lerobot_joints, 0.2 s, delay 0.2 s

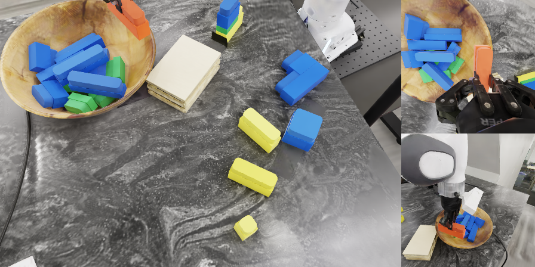R joints 11 -5 -21 -121 -2 115 -112, 514 -98 173, -1 -1 -100, -98 -21 1, 23. Camera 631 489 685, -21 -40 -89, -89 46 0
{"j1.pos": 11.0, "j2.pos": -5.1, "j3.pos": -20.8, "j4.pos": -120.7, "j5.pos": -2.4, "j6.pos": 115.1, "j7.pos": -111.8, "grip.pos": 27}

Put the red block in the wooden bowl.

{"j1.pos": 10.8, "j2.pos": -3.5, "j3.pos": -21.7, "j4.pos": -118.6, "j5.pos": -1.1, "j6.pos": 114.5, "j7.pos": -115.6, "grip.pos": 0}
